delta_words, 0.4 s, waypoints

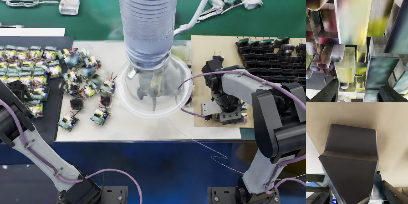R 275 882 355, 44 90 -2, 1 1 100, 54. L -418 876 381, 32 95 2, -11 2 99, 42. Camera 909, 0 91 41, 100 0 0

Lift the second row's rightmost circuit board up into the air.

R right 5 up 31 tipaway 0 close 1 L right 6 up 26 near 7 close 10
